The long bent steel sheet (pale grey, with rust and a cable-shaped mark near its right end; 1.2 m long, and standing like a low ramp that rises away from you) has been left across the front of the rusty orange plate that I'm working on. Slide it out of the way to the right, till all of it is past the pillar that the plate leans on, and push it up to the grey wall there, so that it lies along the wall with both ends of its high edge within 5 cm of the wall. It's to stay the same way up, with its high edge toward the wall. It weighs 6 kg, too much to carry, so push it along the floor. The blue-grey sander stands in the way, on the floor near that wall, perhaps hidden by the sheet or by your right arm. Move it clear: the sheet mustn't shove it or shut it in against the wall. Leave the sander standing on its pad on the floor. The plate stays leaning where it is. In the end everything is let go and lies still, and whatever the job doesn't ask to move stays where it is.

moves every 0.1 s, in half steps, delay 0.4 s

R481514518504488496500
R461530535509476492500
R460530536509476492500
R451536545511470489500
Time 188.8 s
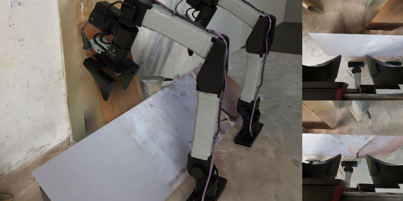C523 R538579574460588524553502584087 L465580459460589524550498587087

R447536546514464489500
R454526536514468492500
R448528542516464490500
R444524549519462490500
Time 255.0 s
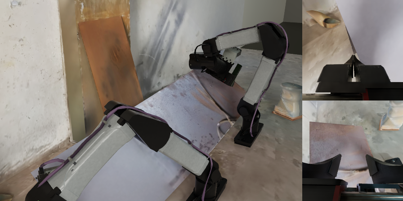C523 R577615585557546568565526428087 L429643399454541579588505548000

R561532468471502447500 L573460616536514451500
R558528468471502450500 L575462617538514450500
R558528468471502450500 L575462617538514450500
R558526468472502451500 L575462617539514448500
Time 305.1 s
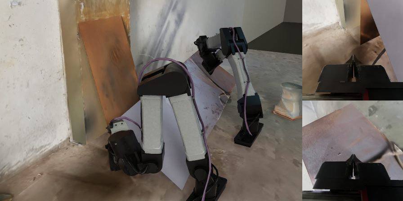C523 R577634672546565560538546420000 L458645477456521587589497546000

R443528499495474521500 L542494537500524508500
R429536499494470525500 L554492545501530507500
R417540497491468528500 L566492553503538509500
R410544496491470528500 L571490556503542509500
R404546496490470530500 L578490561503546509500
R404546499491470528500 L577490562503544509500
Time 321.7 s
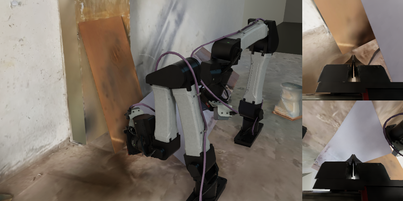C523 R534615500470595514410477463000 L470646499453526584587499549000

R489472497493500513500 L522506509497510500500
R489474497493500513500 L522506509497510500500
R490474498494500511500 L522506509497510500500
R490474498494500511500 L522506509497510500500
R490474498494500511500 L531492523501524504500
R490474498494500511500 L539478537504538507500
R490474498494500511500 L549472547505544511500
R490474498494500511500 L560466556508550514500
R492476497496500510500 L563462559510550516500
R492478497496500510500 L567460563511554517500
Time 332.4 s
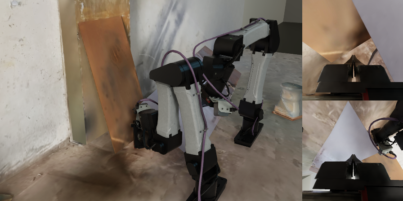C523 R533612499465593512411471464000 L477647510461527588592502540000

L509488452496522496500
L502480439496520499500
L506476446493524501500
L525484457487534501500
R492520480506486500500 L543492464482542498500
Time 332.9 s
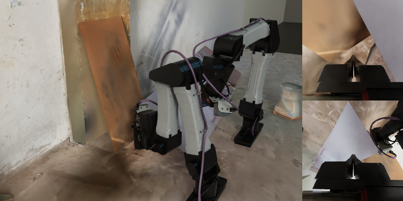C523 R533612499465593512411471464000 L480648507469530590595499532000

R481542460511470500500 L544492468480544497500
R482542462511472500500 L529494478484532498500
R479554459516466502500 L530496476483532497500
R474554456515462504500 L534496472482534495500
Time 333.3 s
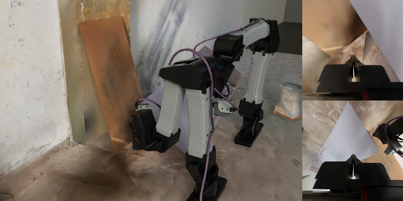C523 R532612499465593511412472463000 L483644500483533593598501518000

R478546463513468504500 L520490475487526498500
R477552459514466503500 L520486478487526498500
R471554453515462504500 L529490475486528497500
R479546461514468503500 L519488482489522500500
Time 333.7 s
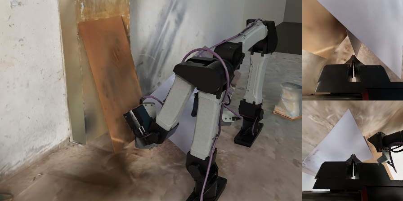C523 R530618492464592511419475447000 L489643498502541591600500498000

R478556460514466503500 L513488493492516500500
R477558459515464504500 L513494504493510498500
R481552466514470503500 L504490507497506500500
R485566473511478503500 L501490513497504500500
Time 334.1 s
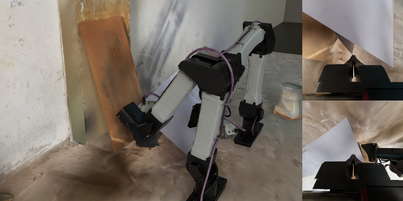C523 R526626485462592511430479432000 L493642496516546588599499483000

R488568481506486503500 L496494513497502500500
R490574487504490501500 L494494514496502501500
R493564490504492501500 L491496511
R494552491500494503500 L489496511496500501500
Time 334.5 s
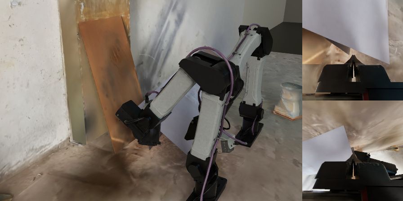C523 R523633479460591511441483421000 L496642497521548585597498478000

R497544494 L486498511
R500540500 L486498511494498500500
R501538501 L487498510494498500500
R503534503 L483498508493496501500
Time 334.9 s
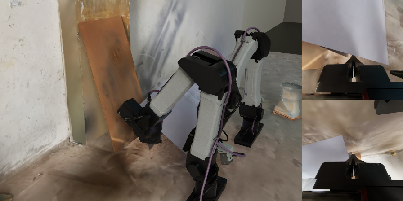C523 R522643477459591511444484419000 L498642499525548584596498473000

R504532507 L483498505494494503500
R507532510 L484496504496494501500
R507532513 L484494504497496503500
R507530513 L484494504
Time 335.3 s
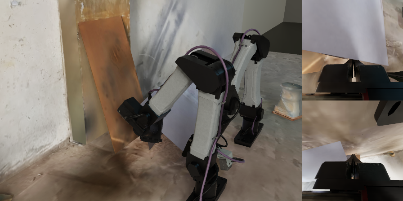C523 R521647477458590509445483418000 L499642501527548583596497471000

R505524511 L484494504
R507518510 L484494504
R507514510 L484494504
R505516511 L484494504
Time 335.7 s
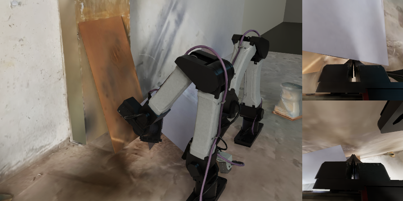C523 R521650477458590509445482418000 L498642501527549583596497471000

R507516513 L484494504
R507516513 L489496503
R507516513506500497500 L493498501
R507516513506500497500 L494498500
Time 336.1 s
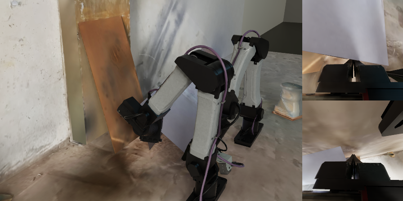C523 R521650477457590508445482418000 L498642501526549583596497472000

R507516513506500497500 L494498500
R507514513 L494498500
R507514513 L494498500
R507512513 L494500500
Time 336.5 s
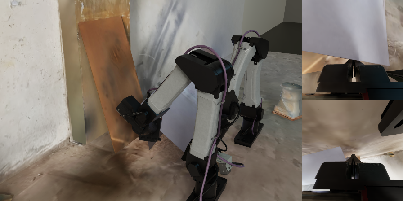C523 R521650477457590508445482418000 L497642501526550583596497472000

R507510510 L494500500
R507510510 L496500499
R505510511 L496500499
R505510511
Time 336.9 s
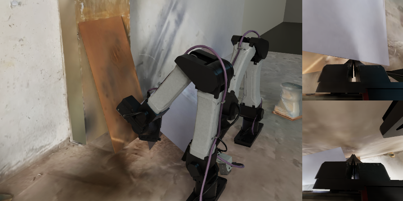C523 R521651477458590509445482418000 L497642501525550583596497472000

R507510510
R507510510
R505510511
R505510511
R507510510
R507510510
R495518518
R485526528
R491526539
R496522548
R515516564514504492500 L500480517510504504500
R526510575524508488500 L501462535518510510500
R538510594533514482500 L498450544524512513500
R548514612540516478500 L498438552531516517500
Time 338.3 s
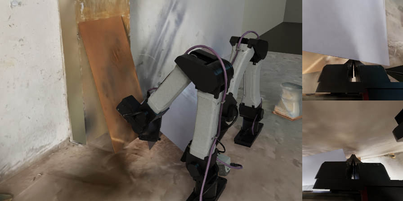C523 R520654480458590510447484417000 L497642501525550583596497472000

R550514621541518477500 L501434558532518519500
R556514630544520477500 L502432562532518519500
R557514634543524478500 L502430568532518519500
R557514631543524478500 L505432565534518517500
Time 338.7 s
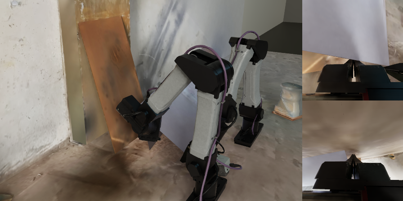C523 R520655480458590510447484416000 L497642502525550583596497473000

R559514635540526478500 L506430569534520517500
R562514638540528478500 L510430574535520516500
R562514635537528478500 L512432572534520515500
R563514637539530479500 L513430577535520513500
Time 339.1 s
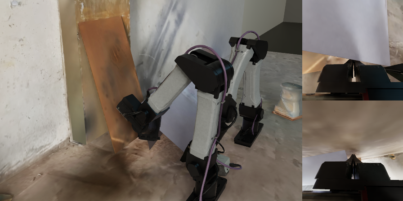C523 R520654481458590511447485416000 L496641503523551583596499474000

R562516632537528478500 L514432570535522513500
R563516634537530478500 L514432572535522513500
R563516637536532479500 L517432575535522513500
R563516634536530479500 L517432572534522512500
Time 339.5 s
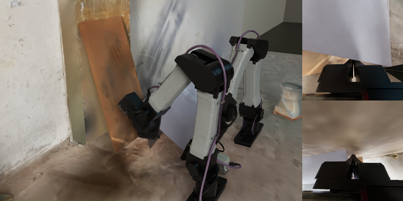C523 R521654484457590513445485418000 L496641505522551583597501474000

R566518637536532479500 L519430577532522513500
R564518630537530478500 L520432570532522513500
R564518633537532478500 L520432572534522512500
R563520628536530477500 L520432570534522512500
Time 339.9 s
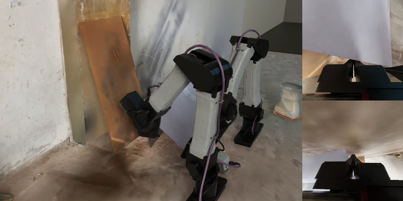C523 R521653486457589514442484420000 L496641507521550584597501475000

R567518633536532477500 L521430574535522513500
R567520630536530477500 L522430571535522513500
R567520627536528477500 L523432567534524512500
R569520631536530477500 L524430571534524512500
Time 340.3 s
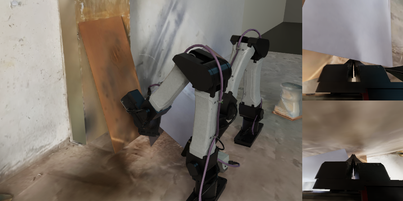C523 R522653488456589515440484422000 L496641509521550584597501475000

R567520627534528475500 L523432567534524512500
R570520633534530475500 L526430573534522512500
R569520628534528475500 L524432568534522512500
R573520633536532477500 L526430573534522512500
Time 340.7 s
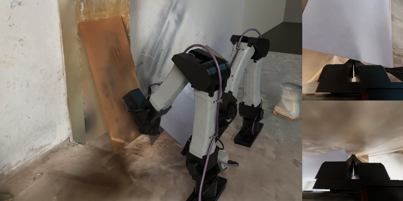C523 R522653490456588516437483424000 L496641511520550584597502475000

R572520628536530477500 L524432568534522512500
R569520626537528475500 L524432565534524512500
R572518628534530475500 L526432570534522512500
R570518627534528475500 L524432565534522512500
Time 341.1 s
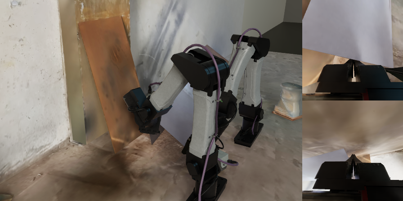C523 R523653491456588517436482426000 L496640513520550584597502476000

R572518626536528474500 L524432565532522513500
R573518630536530474500 L524432568532522513500
R572520626536528474500 L524432565531522512500
R572520626536528474500 L526432564531522512500
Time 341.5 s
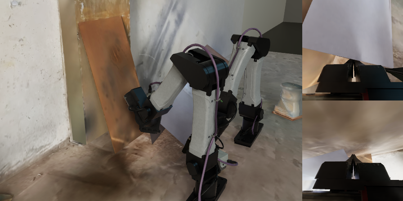C523 R523653493456588518434482427000 L496640515520549585597502476000

R576518630537530475500 L527432568534522512500
R574518626537528475500 L527432565534522512500
R573518624536528474500 L526432564534522512500
R576518630536530474500 L527432568534522512500
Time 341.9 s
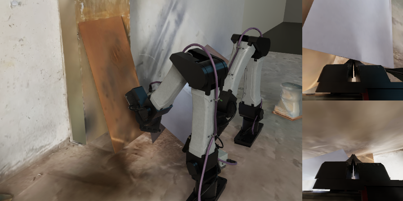C523 R523653494456588518432481429000 L496640516520549585597503476000

R576518627536528474500 L526432567532522510500
R574518626536528474500 L527432565531524512500
R576518630536530474500 L527430568532522513500
R576518627536528474500 L527430565532522513500
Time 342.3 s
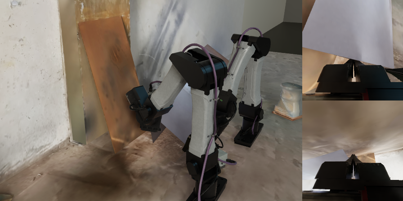C523 R524653495456588519431481430000 L497640517519549585597503476000

R576518624536526474500 L527430563534522512500
R579518630536530474500 L529430570534522512500
R576518627536528474500 L529432567532522510500
R577518626537528472500 L527430565534522512500
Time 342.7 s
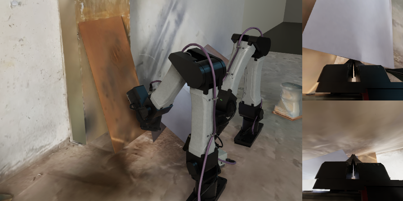C523 R524653496456588519429480432000 L497640519519549585597503476000

R576518621537526472500 L527432560534522512500
R579518627539528474500 L527430565534522512500
R579518627537528472500 L527430565534522512500
R577518626537528472500 L527430565534522512500
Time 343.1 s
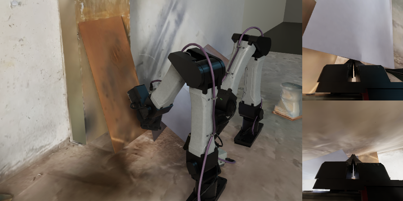C523 R524653498456588520428479434000 L497640520520549585597503476000

R577518623537526472500 L527430563534522512500
R580516629537528472500 L529430567534522512500
R580516629537528472500 L529430567534522512500
R580516626537528472500 L529430567532522513500
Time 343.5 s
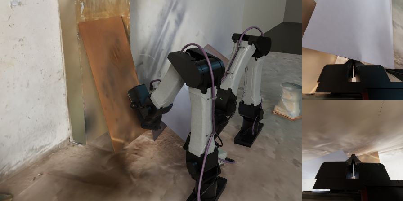C523 R525653498456588520427479435000 L497640521520548585597503476000

R579516624537526472500 L529430561532522513500
R581516627539528474500 L530430566534522512500
R581516627539528474500 L530430566534522512500
R580516626537528472500 L529430564534522512500
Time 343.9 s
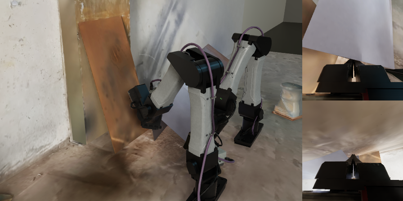C523 R525652500457588521426478437000 L497640522520548585597503476000

R580516623537526472500 L529430561532520513500
R579516621539526471500 L527430557531520512500
R579516621539524471500 L527430557531520512500
R581516627537528472500 L530430566534522512500
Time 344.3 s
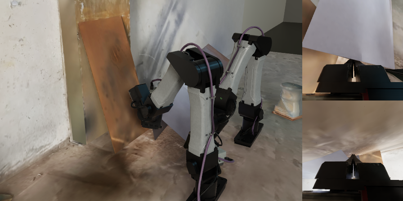C523 R525652500456588521425478438000 L498640523520548585597503476000

R581516627537528472500 L530430566534522512500
R581516627537528472500 L529430564534522512500
R580516623539526471500 L529430561532520510500
R580516620539524471500 L527430557531520512500
R580516620539524471500 L527430557531520512500
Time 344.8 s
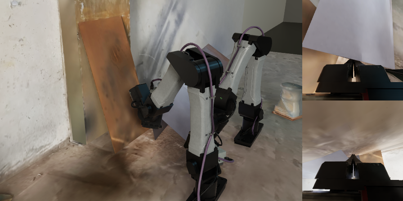C523 R525652501457588521424477439000 L498640524520548585597503476000

R580516620539524471500 L527430557531520512500
R581516627539528471500 L530430566532520510500
R581516627539528471500 L530430566532520510500
R581516627539528471500 L529430564534520512500
R583516623539526471500 L529430561532522513500
R582516621539524471500 L529430558532522513500
R582516621539524471500 L529430558532522513500
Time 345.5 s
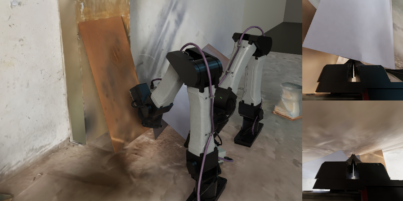C523 R525652502457588522423477440000 L498640525520548586597503476000

R582516621539524471500 L529430558532522513500
R582516621539524471500 L529430558532522513500
R582516619539524471500 L529430558532522513500
R582516619539524471500 L527430557532522513500
R582516619539524471500 L527430557534522512500
R580516620539524471500 L529430558534522512500
R582516619539524471500 L527430557532522513500
R582516619539524471500 L527430557532522513500
R500500500500500500500 L500500500500500500500
hold
R504502507
R504502510 L503498503
R518508536511506492500 L507476524511508506500
R533512563523508486500 L512454544524512510500
R533512563523508486500 L512452547525514512500
R544514577530510482500 L515434558532516516500
R554514593536512479500 L519416568538520519500
R558514600537514478500 L520412575541522519500
R562514607539516477500 L521406580542522520500
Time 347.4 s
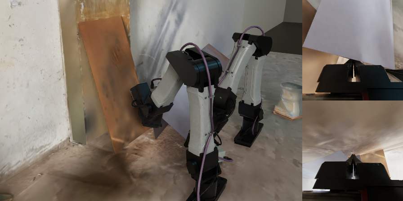C523 R526653502457588522423477440000 L498640525519548586597503476000

R565514610539518477500 L524406585542522520500
R566514611536522477500 L526406587544522519500
R569512614533526476500 L527406588544522519500
R572512617531528478500 L527406591544522519500
R576510619531528478500 L528406592544522519500
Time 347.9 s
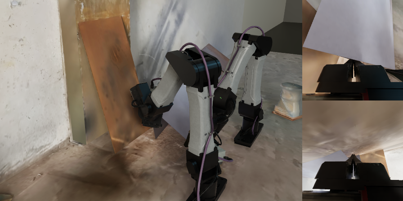C523 R526653503457587523423478440000 L498640526520548586597503476000

R577510617530530479500 L530406594544520519500
R576508616529530478500 L530406594544520519500
R579508616529532478500 L528406592542520518500
R580510617527532476500 L528406592542518518500
